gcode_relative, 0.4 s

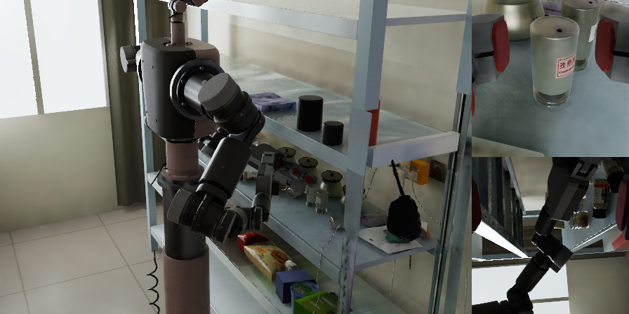R 278 -53 194, 52 85 -8, -9 -4 -99, 106. L 496 42 78, 46 -83 -30, -87 -49 0, 72. Base. Camera -511 -1554 869, 38 86 -34, 91 -41 0

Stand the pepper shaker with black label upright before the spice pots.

T1 G91 G1 X-1.2 Y0.8 Z-0.1 A-0.2 B-0.3 C0.1 S106.0
T2 G91 G1 X-6.9 Y11.5 Z14.9 A-1.3 B-1.0 C-0.1 S106.0
